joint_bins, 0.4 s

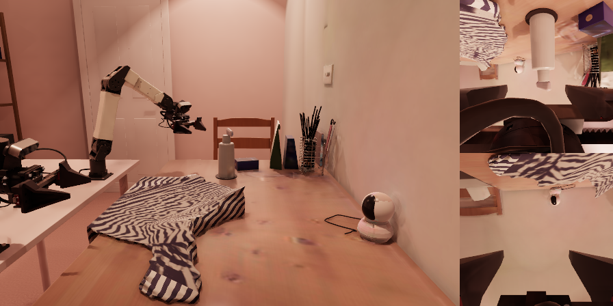R joints 0 4 1 -2 -1 2, 243 -298 180, 100 2 -9, -2 100 5, 88. L joints 43 104 71 -29 68 62, 391 450 188, 76 -55 -34, 60 80 3, 88. Camera 596 -908 394, -4 97 -22, 100 4 -1

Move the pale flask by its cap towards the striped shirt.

128 128 128 128 128 128 255 114 191 228 42 126 180 255
